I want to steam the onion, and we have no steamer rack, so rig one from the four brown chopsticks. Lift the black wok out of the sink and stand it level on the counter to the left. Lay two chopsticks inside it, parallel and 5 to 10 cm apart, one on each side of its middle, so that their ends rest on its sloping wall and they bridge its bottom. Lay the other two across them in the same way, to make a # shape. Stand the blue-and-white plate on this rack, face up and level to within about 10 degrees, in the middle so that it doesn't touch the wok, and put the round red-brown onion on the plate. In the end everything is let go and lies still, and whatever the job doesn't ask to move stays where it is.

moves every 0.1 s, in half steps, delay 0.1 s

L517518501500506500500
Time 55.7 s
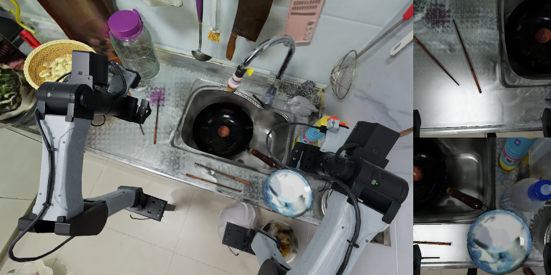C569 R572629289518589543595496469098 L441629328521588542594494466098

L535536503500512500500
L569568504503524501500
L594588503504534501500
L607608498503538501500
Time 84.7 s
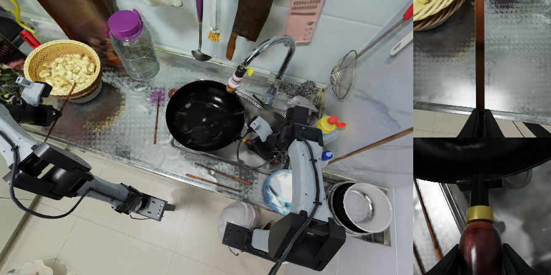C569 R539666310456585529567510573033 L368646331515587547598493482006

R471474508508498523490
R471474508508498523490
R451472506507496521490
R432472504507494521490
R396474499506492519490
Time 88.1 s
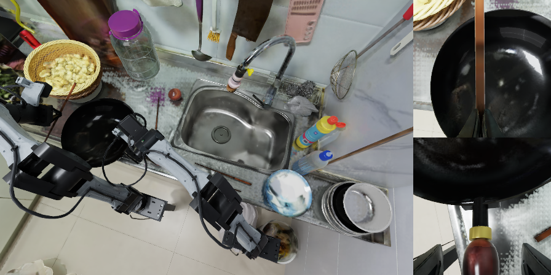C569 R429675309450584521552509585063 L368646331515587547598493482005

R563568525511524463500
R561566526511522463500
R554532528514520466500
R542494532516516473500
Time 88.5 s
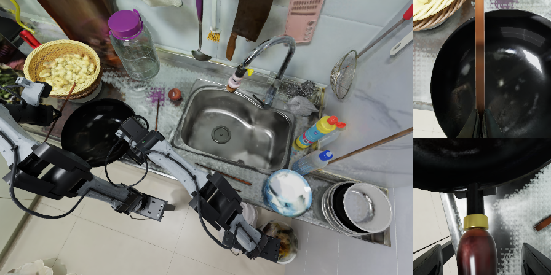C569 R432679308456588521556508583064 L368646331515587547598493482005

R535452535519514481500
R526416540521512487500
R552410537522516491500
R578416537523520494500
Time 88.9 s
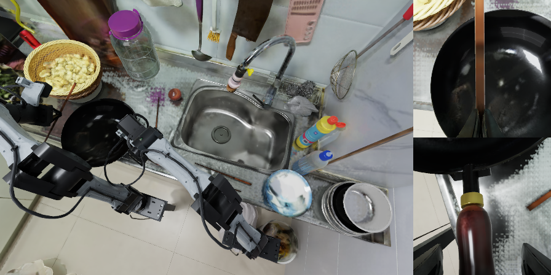C569 R436674307463591519557506582064 L368646331515587547598493482005

R628424529522528491500
R666418531522534491500
R685422531522538491500
R687430529522538489500
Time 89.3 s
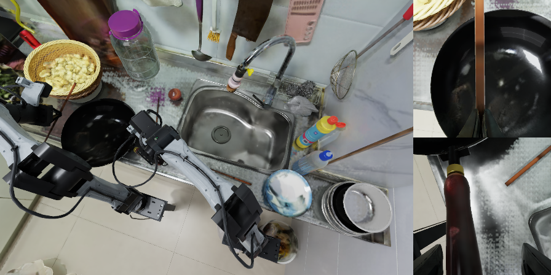C569 R451664306463590523564506577064 L368646331515587547598493482005

R685444523518538485500
R688454520518536484500
R685460518517534482505
R684462515517532482505
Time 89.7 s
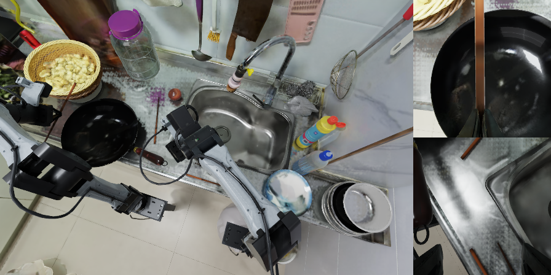C569 R478655306467589531577506564065 L368646331515587547598493482005

R663466513515526480500
R644470509513522483500
R606478509512514485500
R583484504510510486500
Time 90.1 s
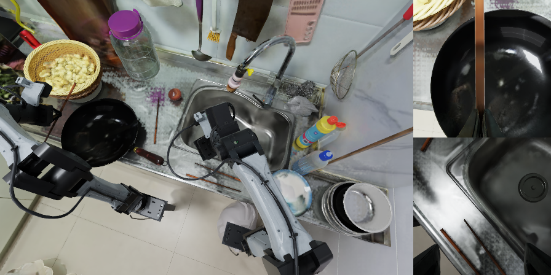C569 R500649307473589538585504552068 L368646331515587547598493482005

R556492504508504485500
R544498504508504485500
R536498507507504483500
R536498507507506483500
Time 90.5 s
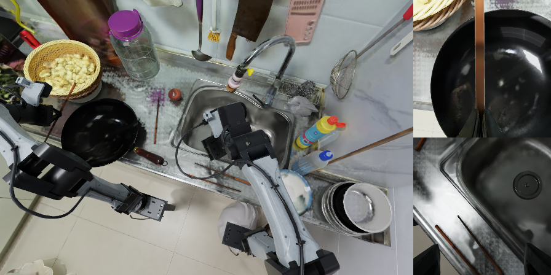C569 R504648307472588538586505552068 L368646331515587547598493482005

R537498509509506482500
R537496509509506482500
R534498508507506483500
R530500507506506485500
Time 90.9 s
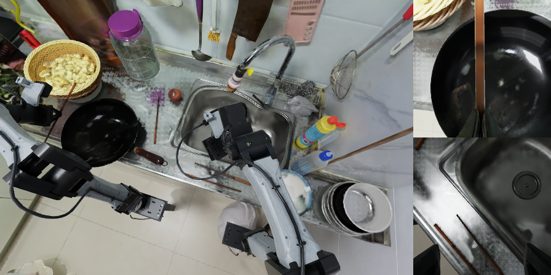C569 R505648307473588539585504552068 L368646331515587547598493482005

R523502507504506488500
R516500505503504491500
R509500503503504495500
R505502503
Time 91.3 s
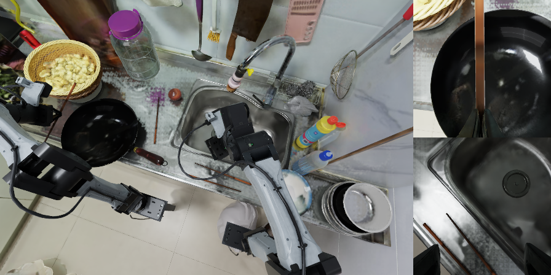C569 R508648308478588541586498550068 L368646331515587547598493482005

hold
hold
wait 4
R520494502500508500500 L506524504501506502496
R541490503500516500500 L509550508504512505496
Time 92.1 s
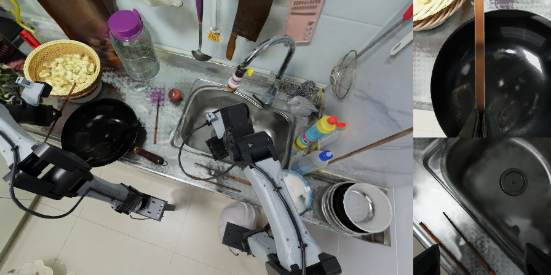C569 R509648308480589541587497550068 L368646331515587547598493482005

R584482499500530500500 L523592511504524507496
R616478493500542500500 L538612513505534509496
R640472483500552500500 L547616514508540510496
R649474474498556501500 L554616518509544509496
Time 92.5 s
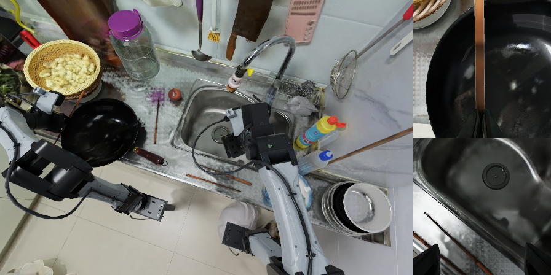C569 R524645308487588545594496534068 L367662334515587547596499473005

R652474462498560501500 L552606512508540504496
R649472455498560501500 L547598508503532497496
R644468444500560500500 L537588504496522489496
R639462437502560499500 L536586501490514482496
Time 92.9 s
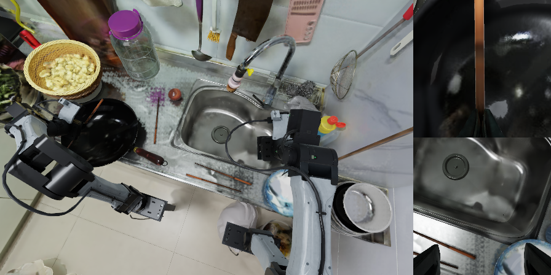C569 R551642301503589545600497499068 L371679336519586547591503458005

R634454428504560499500 L531566498490510482496
R632452420506558498500 L529548499493508485495
R624452410506558498500 L525530500497506491496
R618454404503558497500 L520520497498504494496
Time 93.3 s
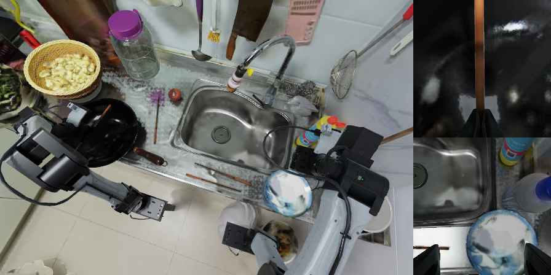C569 R577637287520589540593497462068 L373688336526587542589495455005

R606454395503556497500 L518518496498504494496
R600454389503556497500 L518518496498504494496
R590458384501556497500 L518518498498504494496
R584460384502556499500 L518518498496504495496
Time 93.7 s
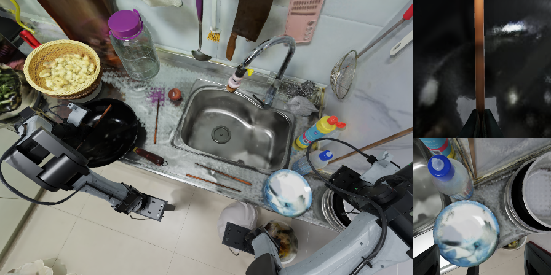C569 R596631267535589530571496430068 L373688336527586543589495455005

R566468396500548500500 L516516497497504497496
R553472406501542502500 L511510496
R535478434501530502500 L506504498
R527482453502522499500
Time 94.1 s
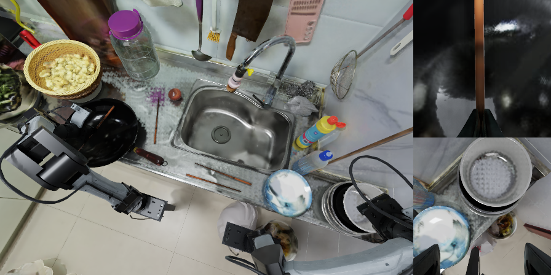C569 R607626247543589517546495411068 L375690336529586541588493453005

R516488478500510500500
R508492493
R507494502
R505496503
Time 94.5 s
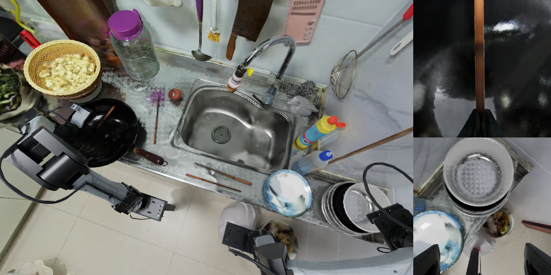C569 R609625243544588515540495408068 L375690336529586541588492453005

R505496503
R505496503
R504496501
hold
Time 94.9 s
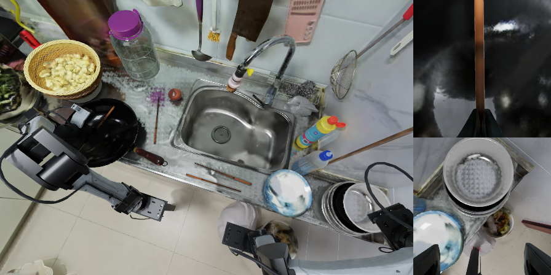C569 R610625243544589514540495408068 L375690336529586541588492453005

hold
hold
hold
hold
L497500499500500500518
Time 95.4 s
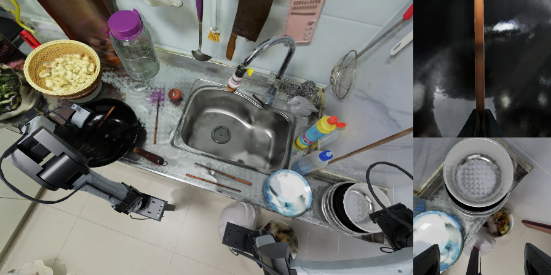C569 R610624243544589514540495408068 L375690336529586541588492453005

L497500499500500500517
L498500501500500500512
L500498500
hold
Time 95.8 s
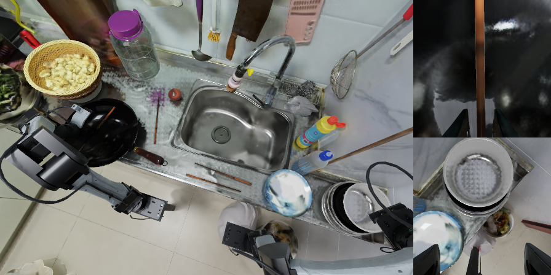C569 R610624243544589514540495408068 L375690335529587541588493453021

hold
L497476503506500504500
L495454504512500511500
L500430506515502514500
L507408508518504517500
L547416510515514512500
L586430511511526507500
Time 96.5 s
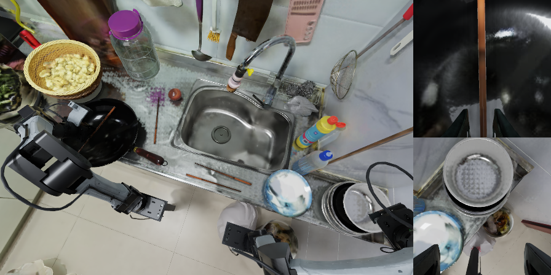C569 R610624243544589514540495408068 L376682336525586544588500452021

L632448511509538503500
L659460504509544501500
L671468496508548499500
L674470491508548497500
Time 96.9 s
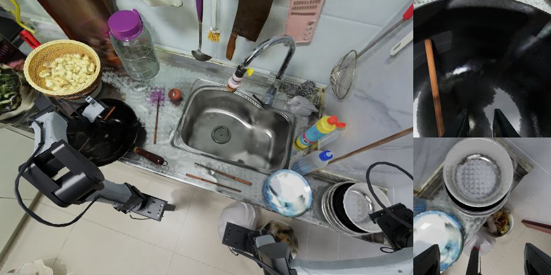C569 R610624243544589514540495408068 L397676337531586540576503435021

L673476481507546496500
L673480474507546496500
L672482466506542494500
L669484463504540492500
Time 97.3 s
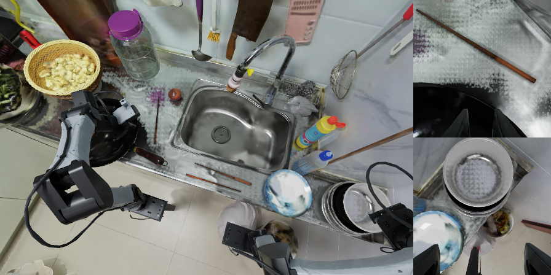C569 R610624243544589514540495408068 L427673335542585531552505415021

L664488456504538492505
L661492451502536493505
L655496440500534494500
L649500436499534496500
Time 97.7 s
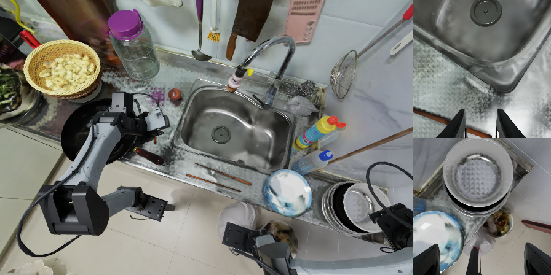C569 R610624243544589514540495408068 L457673328552583520525507403026

L646504431497532497500
L642506427497532497500
L638512420495532497500
L634522415494534500500
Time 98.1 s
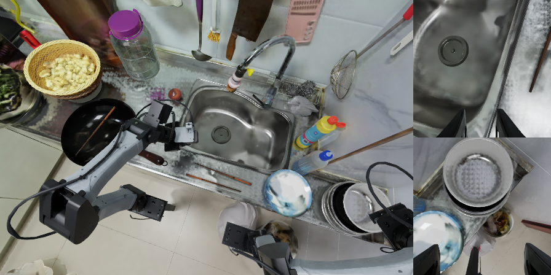C569 R610624243544589514540495408068 L485673316557582506498509400026

L627532412494534502500
L625532412496534501500
L605534423497528499500
L590534434497524499500
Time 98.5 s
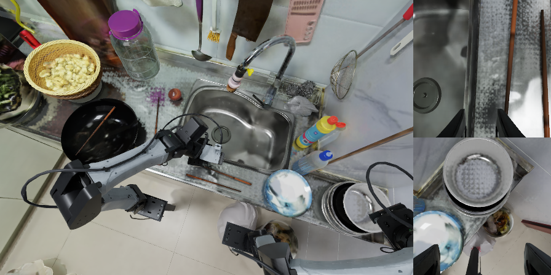C569 R610624243544589514540495408068 L507680299556582490472507404026

L561530461499514498500
L539528477499506498500
L520512496
L506506498
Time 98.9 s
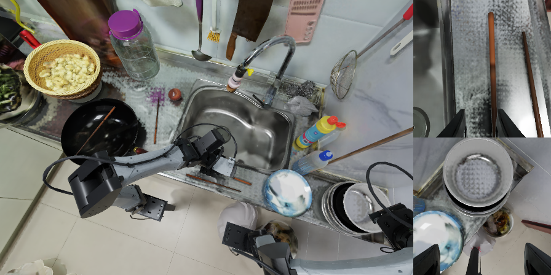C569 R610624243544589514540495408068 L517685292556581484462508408026

L499506498
L499504498
L499504498
L501504497
L501504497
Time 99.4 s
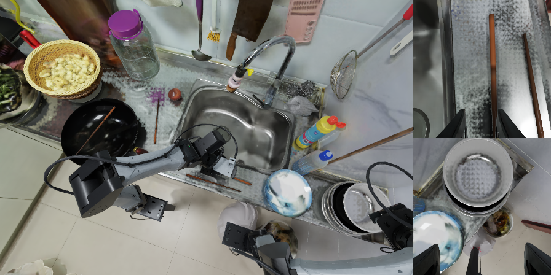C569 R610624243544589514540495408068 L518686292556581484462508408026

hold
hold
hold
hold
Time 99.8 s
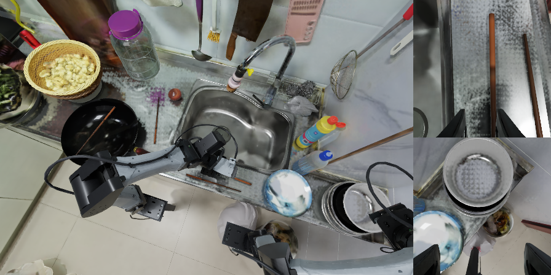C569 R610624243544589514540495408068 L518686292556581484463507407026

L501506502501502502500
L499510504499502504500
L501514508
L503512508499502504500
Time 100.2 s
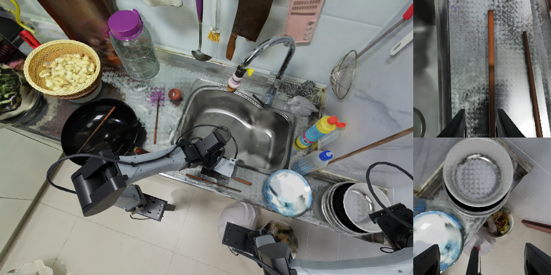C569 R610624243544589514540495408068 L518688292554582483463505407026

L503508508499502503500
L503504508499502503500
L504502507
L504504505501502502500
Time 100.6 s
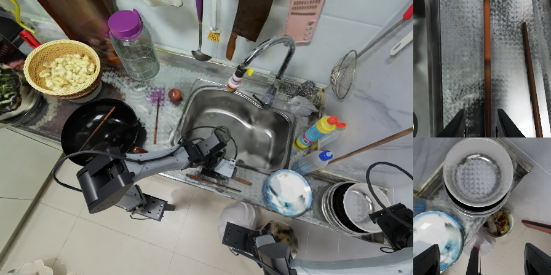C569 R610624243544589514540495408068 L517692291551584481463502407026

L504502505
L504504507501502502500
L504506507499502503500
L504506507
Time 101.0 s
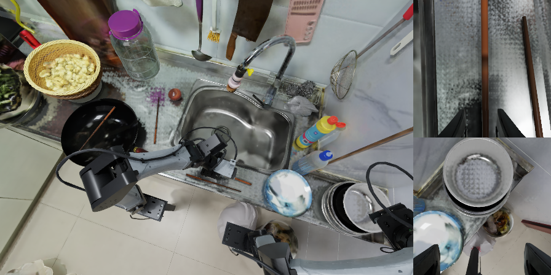C569 R610624243544589514540495408068 L516694291549585480463500407026

L504504507500502500500
L504502507500502500500
L504504505500502500500
L504504505499504503500
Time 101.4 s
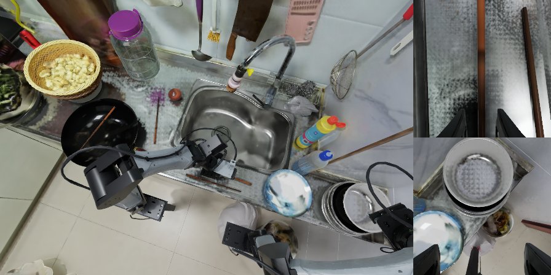C569 R610624243544589514540495408068 L516697291547586479463497407026

L504506505
L504504505500502500500
L506502506500502500500
L506504506500502500500
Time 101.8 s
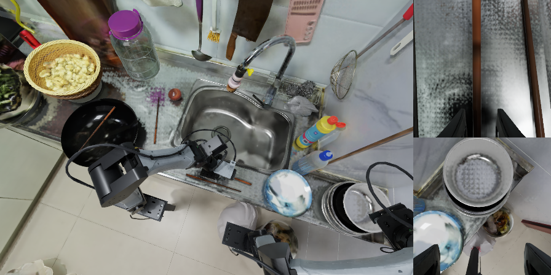C569 R610624243544589514540495408068 L515699290544587477463494407026

L504506505498502501500
L504506507500502500500
L504510505499504503500
L500500500500500500500
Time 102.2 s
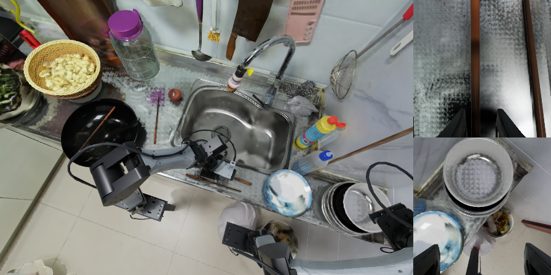C569 R610624243544589514540495408068 L515700290544587477463493407026

hold
hold
hold
L497502503500500500474
L497502503500500500474
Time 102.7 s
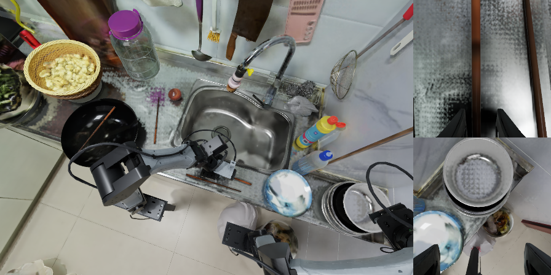C569 R610624243544589514540495408068 L515700290544587477463494407017

L496502501500500500493
L497500499500500500495
L497500499500500500495
L497500499500500500495
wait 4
L503478501504500494496
L508456506506500487496
L511426513511500482496
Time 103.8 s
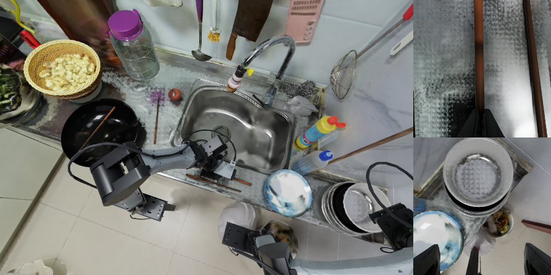C569 R610624243544589514540495408068 L515700290544587477463494407005

L517400520515498476496
L502398544512490479496
L485404570510482486496
L459408611509470489496
